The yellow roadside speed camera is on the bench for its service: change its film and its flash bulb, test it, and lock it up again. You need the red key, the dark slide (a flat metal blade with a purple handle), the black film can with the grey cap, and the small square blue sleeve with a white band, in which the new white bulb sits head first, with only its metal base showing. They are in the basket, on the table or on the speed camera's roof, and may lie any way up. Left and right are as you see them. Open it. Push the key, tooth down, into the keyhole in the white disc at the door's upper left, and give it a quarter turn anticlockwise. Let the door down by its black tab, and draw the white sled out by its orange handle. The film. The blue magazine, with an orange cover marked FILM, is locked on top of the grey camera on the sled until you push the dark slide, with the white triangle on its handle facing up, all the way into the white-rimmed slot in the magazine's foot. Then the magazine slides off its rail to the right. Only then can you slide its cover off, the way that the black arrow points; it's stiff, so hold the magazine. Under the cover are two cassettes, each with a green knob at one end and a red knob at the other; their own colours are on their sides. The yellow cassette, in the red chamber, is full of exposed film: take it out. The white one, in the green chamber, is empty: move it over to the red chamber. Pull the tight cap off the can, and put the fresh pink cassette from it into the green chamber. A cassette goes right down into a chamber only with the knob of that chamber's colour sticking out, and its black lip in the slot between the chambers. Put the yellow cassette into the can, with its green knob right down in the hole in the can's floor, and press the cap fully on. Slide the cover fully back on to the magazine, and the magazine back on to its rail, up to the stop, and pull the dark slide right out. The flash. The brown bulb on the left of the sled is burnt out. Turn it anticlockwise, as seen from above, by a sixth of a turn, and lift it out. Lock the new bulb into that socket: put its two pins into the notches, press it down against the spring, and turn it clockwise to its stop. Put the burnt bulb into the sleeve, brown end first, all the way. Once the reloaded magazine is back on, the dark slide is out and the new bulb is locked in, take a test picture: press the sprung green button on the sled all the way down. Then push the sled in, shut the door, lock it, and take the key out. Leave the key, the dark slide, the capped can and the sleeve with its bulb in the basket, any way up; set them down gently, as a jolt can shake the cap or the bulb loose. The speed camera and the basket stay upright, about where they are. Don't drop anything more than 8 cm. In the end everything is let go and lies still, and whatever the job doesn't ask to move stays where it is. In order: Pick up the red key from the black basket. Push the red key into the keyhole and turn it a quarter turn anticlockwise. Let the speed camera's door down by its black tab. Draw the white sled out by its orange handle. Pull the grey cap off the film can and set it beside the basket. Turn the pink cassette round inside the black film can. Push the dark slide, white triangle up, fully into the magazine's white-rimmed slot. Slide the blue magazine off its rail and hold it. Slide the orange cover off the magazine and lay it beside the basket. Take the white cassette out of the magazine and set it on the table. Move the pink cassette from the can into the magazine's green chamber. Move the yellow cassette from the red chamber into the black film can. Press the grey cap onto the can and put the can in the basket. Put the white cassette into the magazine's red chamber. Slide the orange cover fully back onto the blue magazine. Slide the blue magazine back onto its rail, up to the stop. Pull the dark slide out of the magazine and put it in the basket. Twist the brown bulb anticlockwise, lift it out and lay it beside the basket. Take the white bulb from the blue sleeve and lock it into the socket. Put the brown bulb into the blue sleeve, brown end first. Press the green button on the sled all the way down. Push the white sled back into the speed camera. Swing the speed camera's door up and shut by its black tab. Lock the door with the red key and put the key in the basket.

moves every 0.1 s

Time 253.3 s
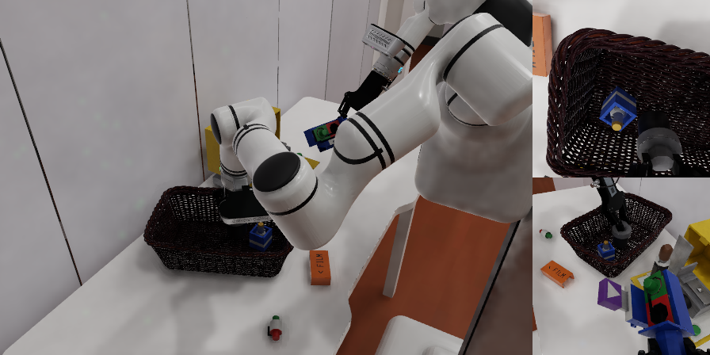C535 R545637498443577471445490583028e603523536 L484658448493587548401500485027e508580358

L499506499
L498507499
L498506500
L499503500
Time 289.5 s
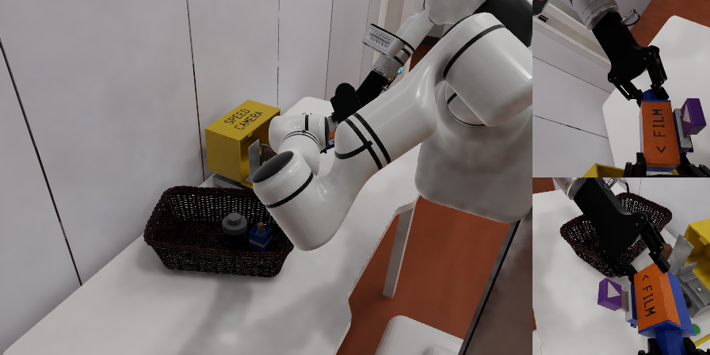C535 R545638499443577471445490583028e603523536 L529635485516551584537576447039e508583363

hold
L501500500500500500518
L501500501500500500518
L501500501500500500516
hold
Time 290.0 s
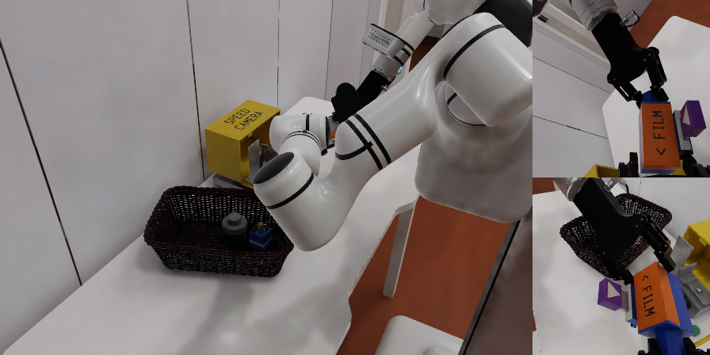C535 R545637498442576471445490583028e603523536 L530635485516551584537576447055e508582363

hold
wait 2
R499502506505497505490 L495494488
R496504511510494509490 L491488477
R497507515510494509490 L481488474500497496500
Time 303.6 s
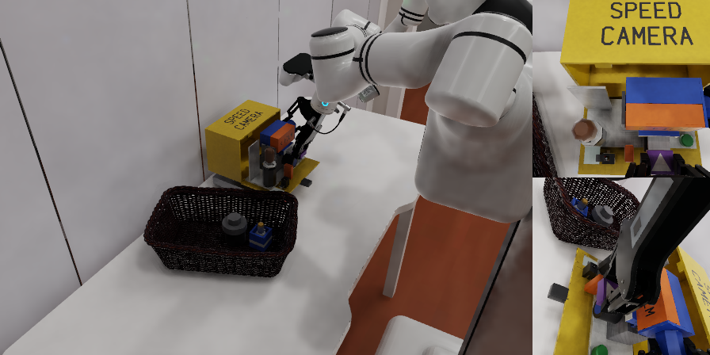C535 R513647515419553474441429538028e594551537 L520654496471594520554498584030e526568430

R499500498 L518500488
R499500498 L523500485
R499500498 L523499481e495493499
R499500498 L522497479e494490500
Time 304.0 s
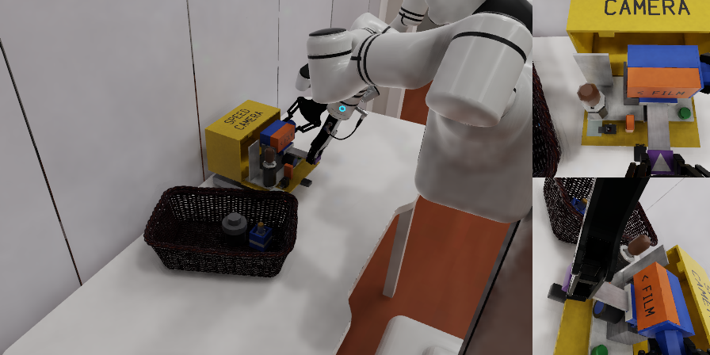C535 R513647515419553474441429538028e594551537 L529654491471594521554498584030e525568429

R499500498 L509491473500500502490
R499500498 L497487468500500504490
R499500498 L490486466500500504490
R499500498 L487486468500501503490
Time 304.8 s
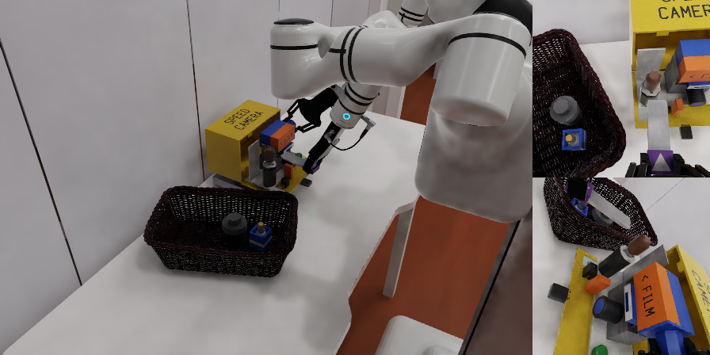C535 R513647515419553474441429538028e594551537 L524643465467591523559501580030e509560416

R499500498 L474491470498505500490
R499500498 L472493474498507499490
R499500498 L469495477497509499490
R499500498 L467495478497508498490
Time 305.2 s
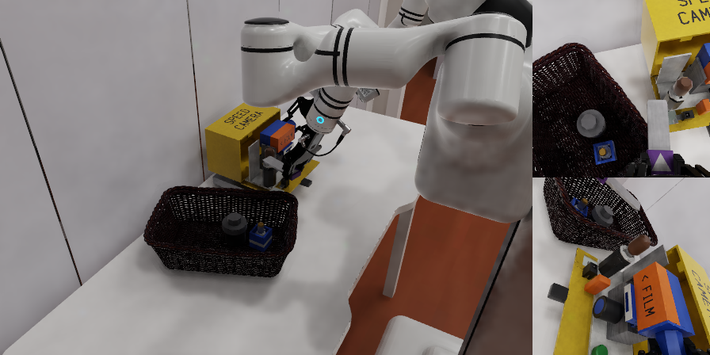C535 R513647515419553474441429538028e594551537 L512641456471593524570503572030e500555400

R499500498 L467497481497509497490
R499500498 L465499483497510497490
R499500498 L468500485497508497490
R499500498 L469504486498508497490
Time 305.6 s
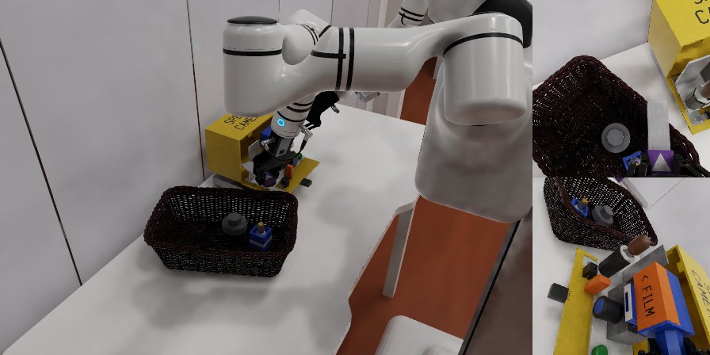C535 R513647515419553474441429538028e594551537 L499641450478595524581503559030e496550383

R499500498 L469508487498510497490
R499500498 L470509486497509497490
R499500498 L473513488498509497490
R499500498 L475518489499509497490
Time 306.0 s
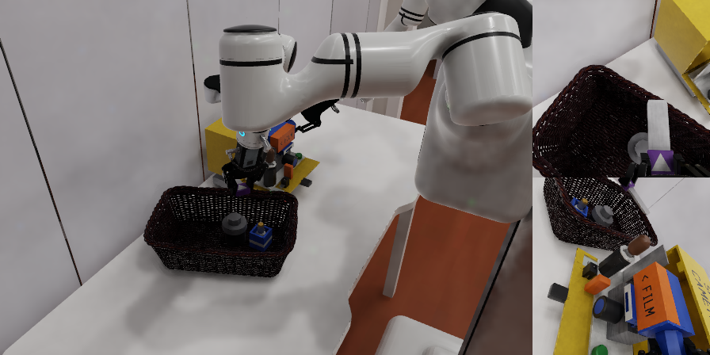C535 R513647515419553474441429538028e594551537 L486645446485596525590503544030e496550375

R499500498 L475521488498509497490
R500500498 L478523490499509497490
R500500498 L481525492500509497490
R499499498 L483527493500508497490
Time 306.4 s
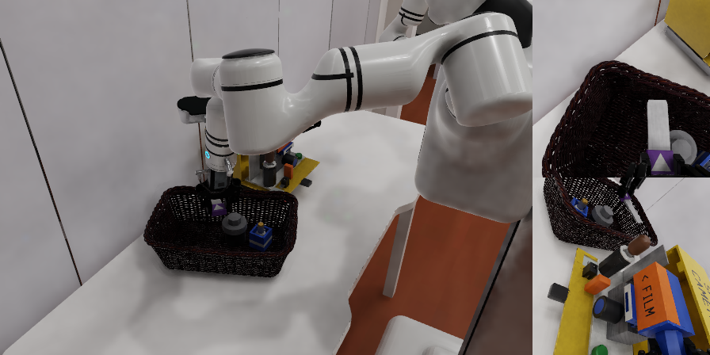C535 R513647515419553474441429538028e594551537 L475655441490596524595503530030e497556373

R499500498 L484528495501507497490
L487530497501508497490
L490529497501507498490
R500500498 L497519500501504498490
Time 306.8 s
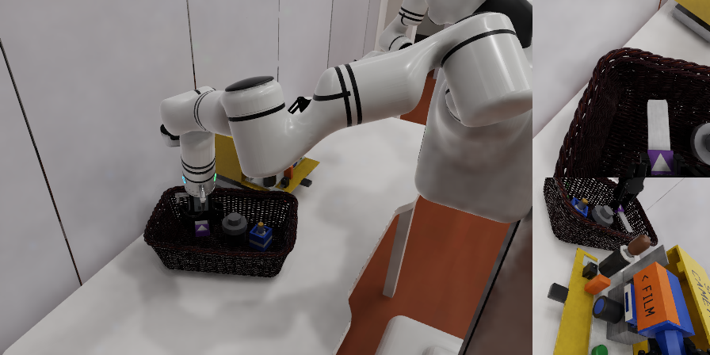C535 R513647515419553474441429538028e594551537 L467666438494596526598502519030e498565375

R500500498 L500516502501502498490
L500516503
L502516502501501498490
L502513503
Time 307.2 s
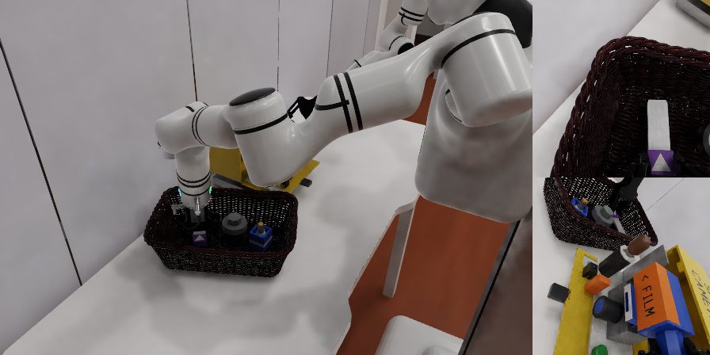C535 R513647515419553474441429538028e594551537 L466672438495596526599501516030e499570377

L501510502501501499490
L502508503
L503507503
L504507503
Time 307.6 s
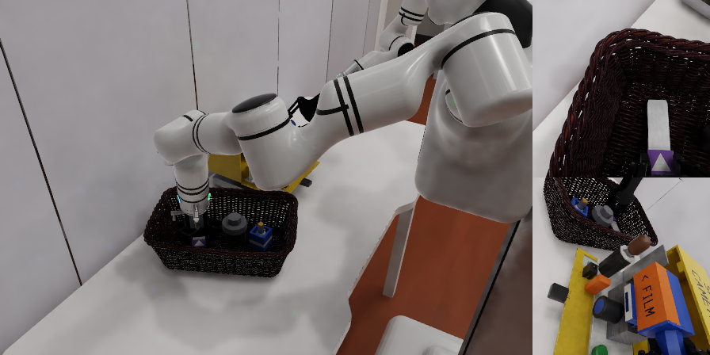C535 R513647515419553474441429538028e594551537 L466675438495596526599501515030e500572379

L503507503
L502506503
L503504504
L504501504501500499516
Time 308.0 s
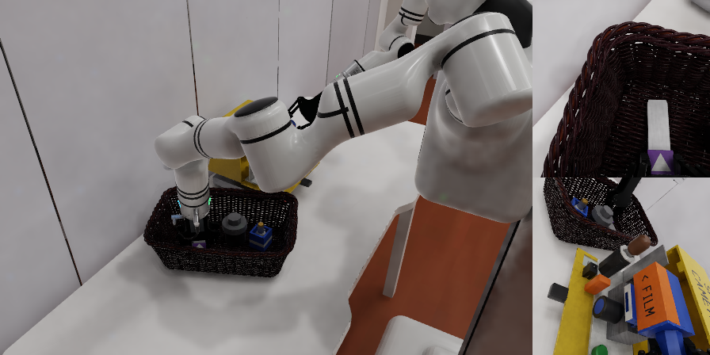C535 R513647515419553474441429538028e594551537 L465677438495596526599501515030e501574380

L503500503501500499516
L502499503501500499514
L502500502
L503500502
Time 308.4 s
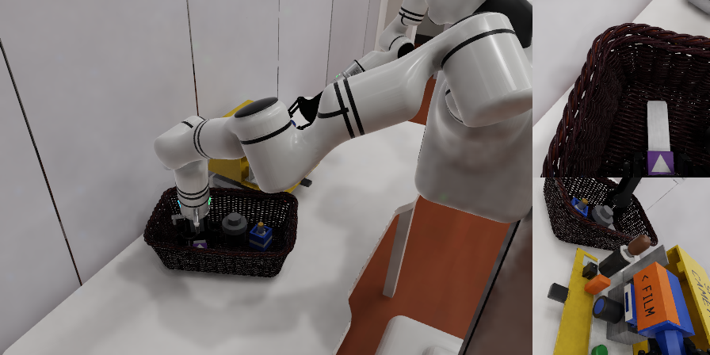C535 R513647515419553474441429538028e594551537 L466677438496596527599500515044e501574380

L502500502
hold
hold
hold
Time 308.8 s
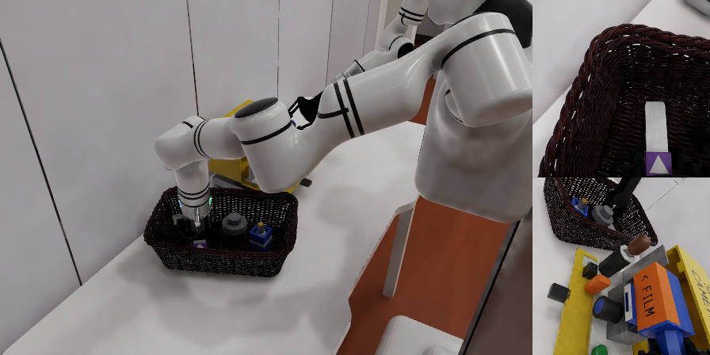C535 R513647515419553474441429538028e594551537 L466677439496596527599500515044e501574380

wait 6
R500500500
R501500502
R502500503
R503500504
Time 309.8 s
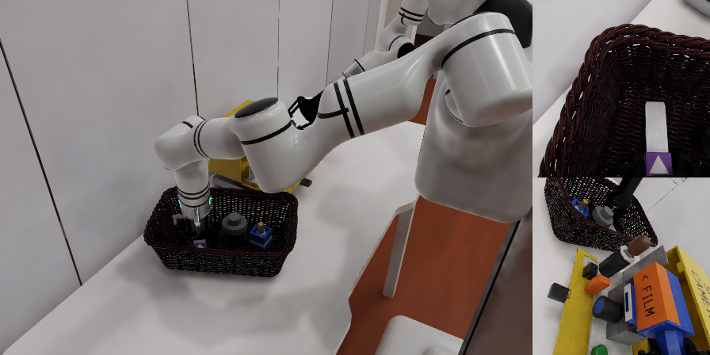C535 R513647515419553473441429537028e594551537 L466677439496596527599499515044e501574380

R503501504
R502500504
R502500504
R502500503
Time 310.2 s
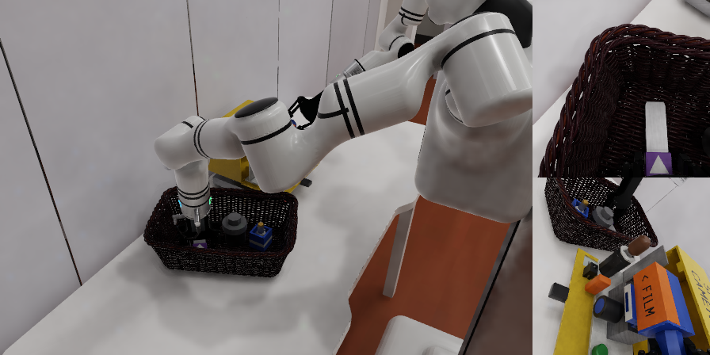C535 R513647515419553473441429537028e594551537 L466677439496596527599499515044e501574380

R502500503
R502501504
R502501504
R502500504
R501500502
R500500500
R499500499
R499500498
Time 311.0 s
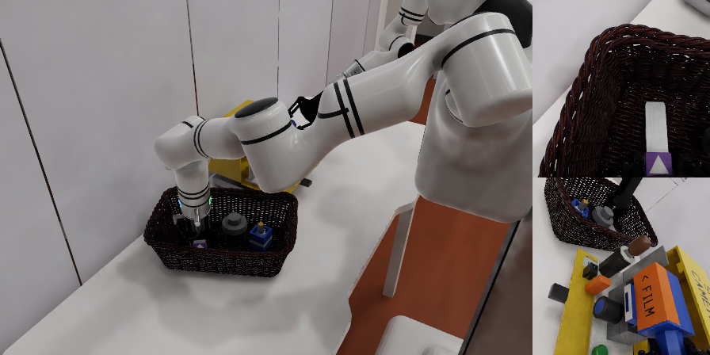C535 R513647515419553474441429538028e594551537 L466677439496596527599499515044e501574380

R499500499500500500515
R500500499500500500515
R500500499500500500513
R501502500
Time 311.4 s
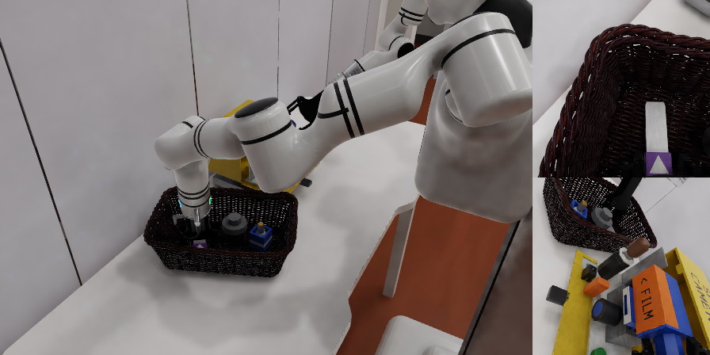C535 R513646514419552473441428538041e594551537 L466677439496596527599499515044e501574380

R501502501
R501502501
R501501501
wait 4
R511495506 L501491496
R521489511 L501483493
R524487516498504499500 L499476483
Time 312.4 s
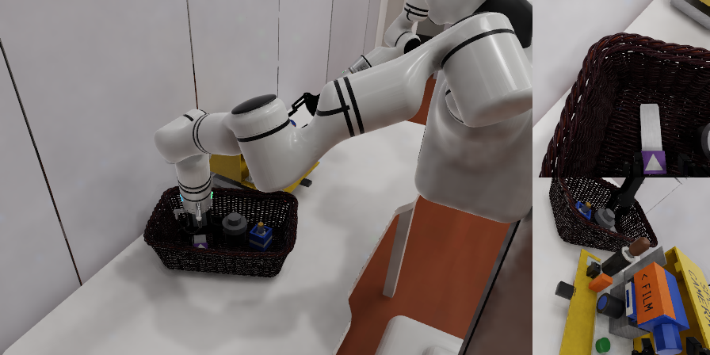C535 R518644517419553474441429538041e597548539 L468672438497596528599499515045e500571377

R523487517496507498500 L498472476
R514492512497505499500 L497482481
R506495505495509498500 L495494490
R503496498492513496500 L499500498
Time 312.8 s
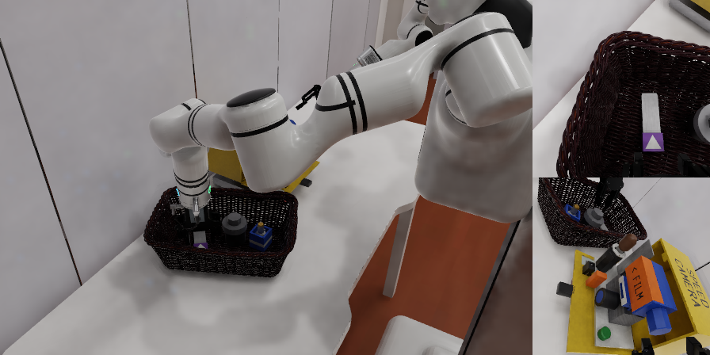C535 R523641520419554478443433547041e601544540 L467667433496596528599499515045e499566370

R502495495490515495500
R501495494490516495500
R499493488490516495500
R498493484490516495500
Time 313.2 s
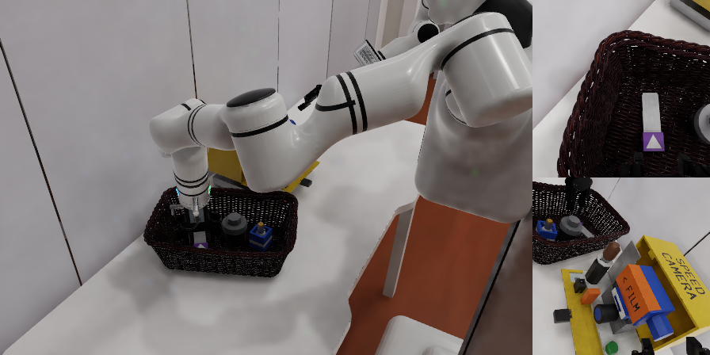C535 R524640516420559490453447570041e601541540 L467667433496596527599499515045e499566370

R495493476489515495495
R493493471489515495495
R491492466489514495500
R490493464490513496500
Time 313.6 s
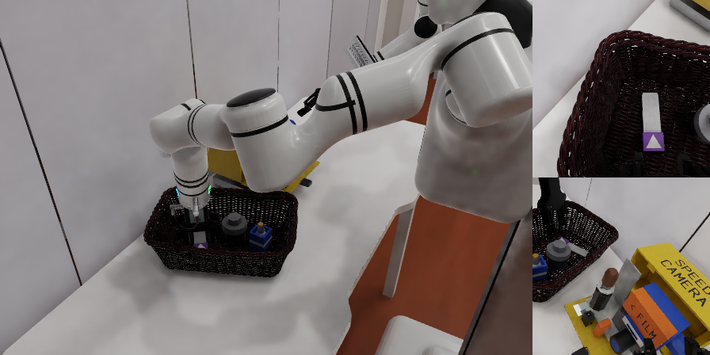C535 R522637505423564498467462586037e592540536 L467667433496596527599499515045e499566370

R493495475494508498500
R493498475493508497500
R490499473491513495500
R488500466488513495500
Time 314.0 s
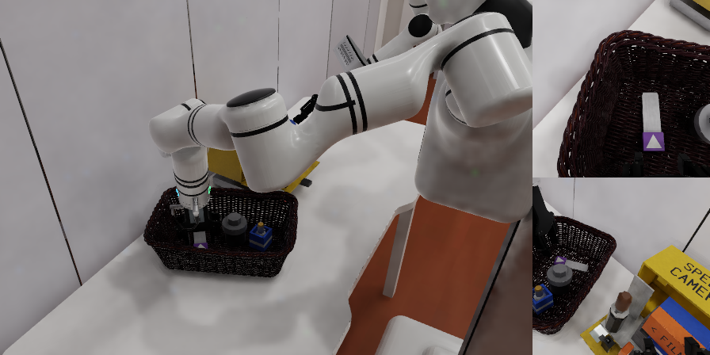C535 R519636494427568502480475595037e581541529 L467667433496596527599499515045e499566370

R489503471489512495500
R492502484494507497500
R492503487494507497500
R491505488492509496500
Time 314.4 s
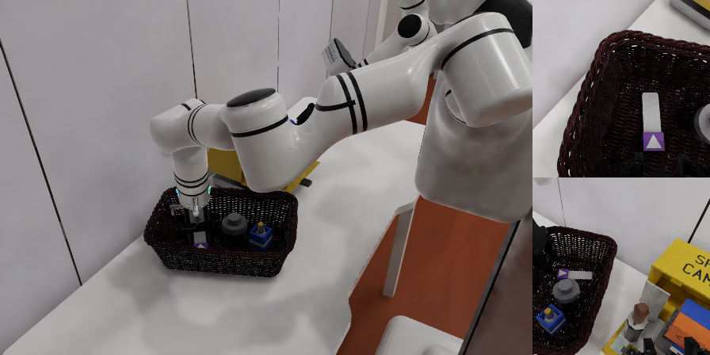C535 R516638487431573504492487599037e574541523 L467667433496596527599499515045e499566370

R491504485493508497500
R495502492496504498500
R495503495497502499500
R493504497497504499500
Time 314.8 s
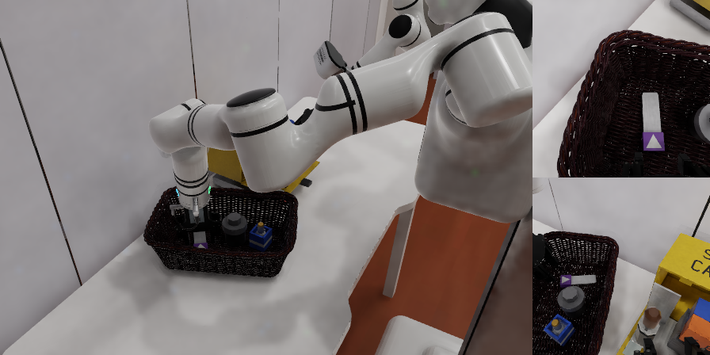C535 R513639484434575504498494600037e571541521 L467667433496596527599499515045e499566370

R493504496497504499500
R495504494497502499500
R495504496498503500500
R494503496498503499500
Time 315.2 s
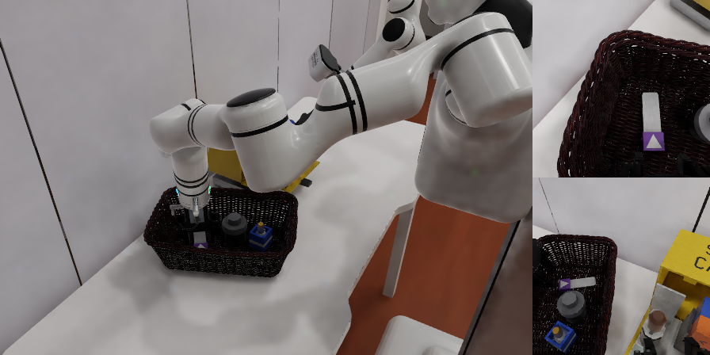C535 R512641483435576504502497600037e570542519 L467667433496596527599499515045e499566370

R494503496497503499500
R496501497
R499501498
hold
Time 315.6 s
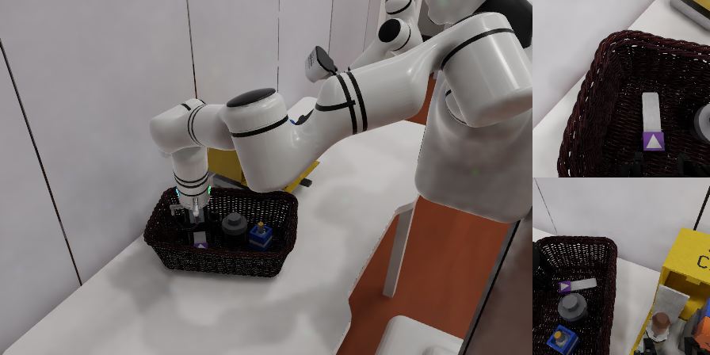C535 R510642482436577504505499600037e569543518 L467667433496596527599499515045e499566370

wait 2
R497501500
R494502500
R495503500
R495503499
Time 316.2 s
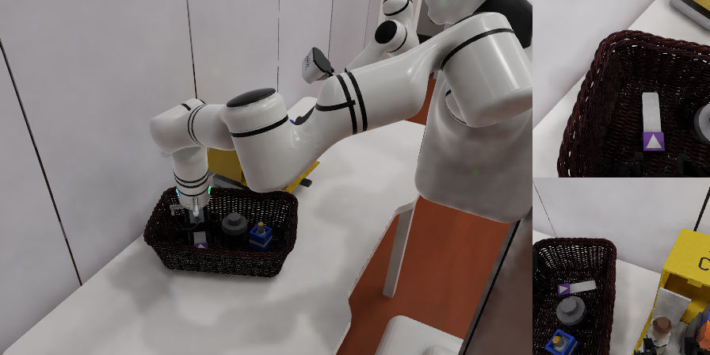C535 R508643482436577504505500600037e569543518 L467667433496596527599499515045e499566370

R495503499500498500500
R495503500
R495503502
R495503502
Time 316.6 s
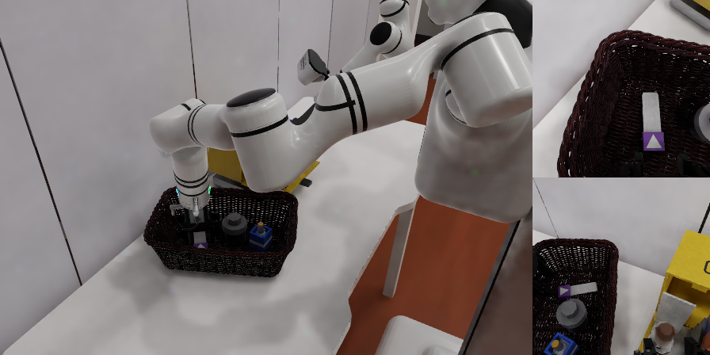C535 R506644482435576503504500600037e569543518 L467667433496596527599499515045e499566370

R496504500
R496504500
R495504501
R496504501
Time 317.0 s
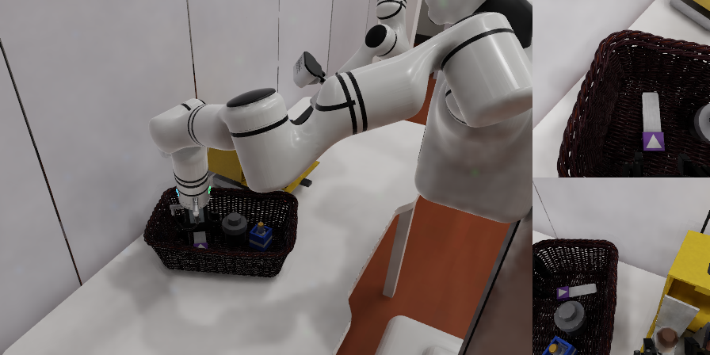C535 R504645482436576503504500600037e568544517 L467667433496596527599499515045e499566370

R496504500
R496504500
R496503500
R497504500
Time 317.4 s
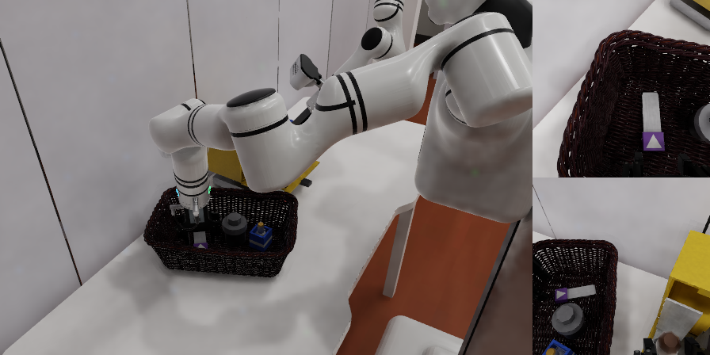C535 R503646482436576503504500600037e568545516 L467667433496596527599499515045e499566370

R497504500
R498503500500500500463
R499501500500500500463
R500501500500500500476
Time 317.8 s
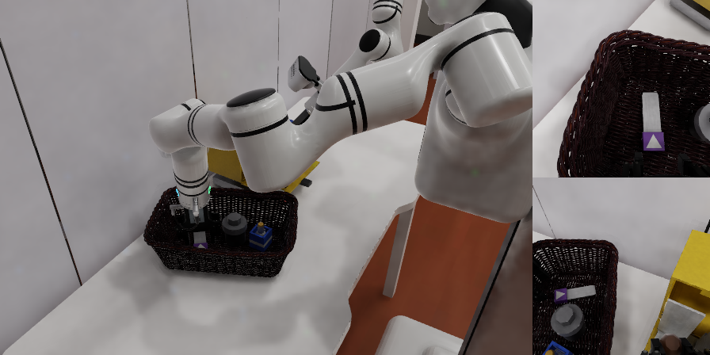C535 R502647482436576503504500600022e567546516 L467667433496596527599499515045e499566370

R500500500500500500479
R500500500500500500479
R500500500500500500479
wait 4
R500500500500492500490
R500500500500484500490
R500500501500482500490
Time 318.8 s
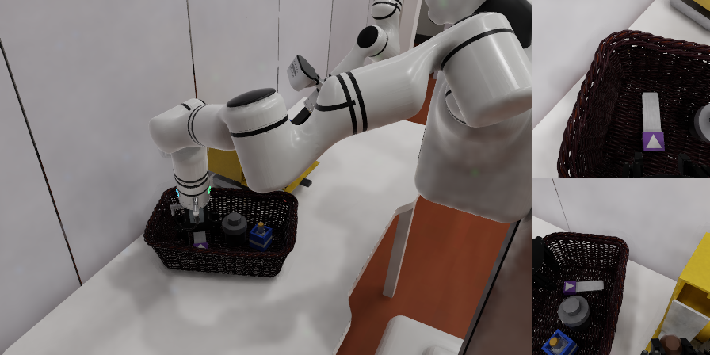C535 R502647482436576494489500599022e570544520 L467667433496596527599499515045e499566370

R500500501500482500490
R500499500500482500490
R500499501500482500490
R500499501500482501490
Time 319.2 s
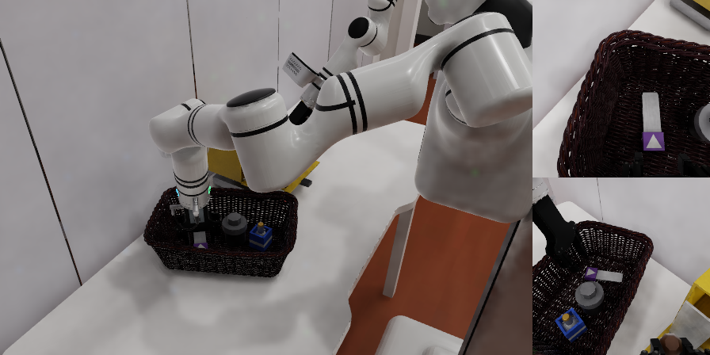C535 R501647482439576479468499595023e575542524 L467667433496596527599499515045e499566370

R501500499500481500478
R503500496499480500478
R500500500500500500478
R500500500500500500490
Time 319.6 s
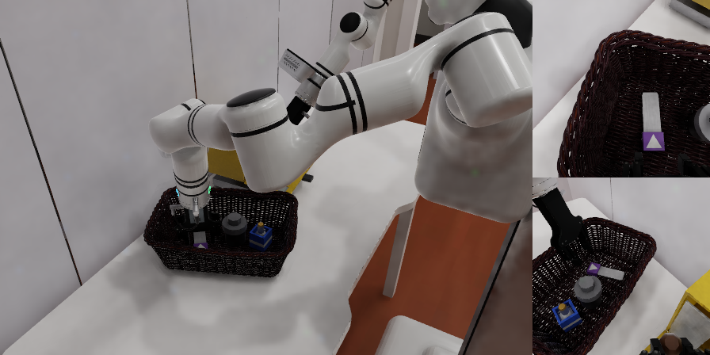C535 R500647487441576473456498590023e578543527 L467667433496596527599499515045e499566370

R500500498500495500490
R501500497500496500490
R504500493500496500490
R505500491499494499490
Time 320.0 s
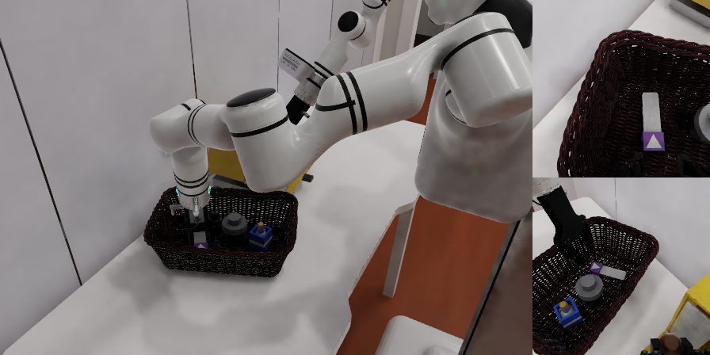C535 R499647487442576471453498588023e578543528 L467667433496596527599499515045e499566370

R506500489499493499490
R507500486499492499490
R509500483498492498490
R500500500500500500490
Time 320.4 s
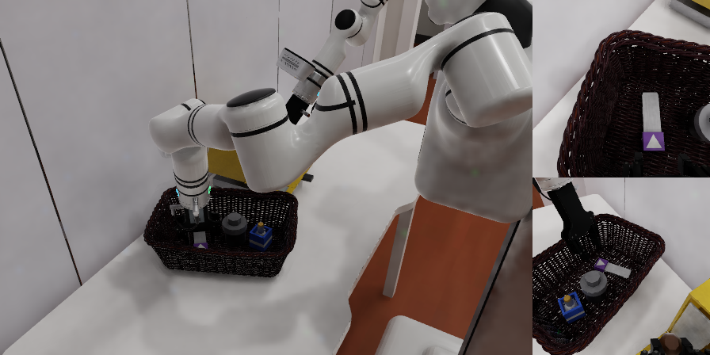C535 R500647487444576469448497585023e578543528 L467667433496596527599499515045e499566370

R500500500500500500490
hold
hold
R502500496500494500490
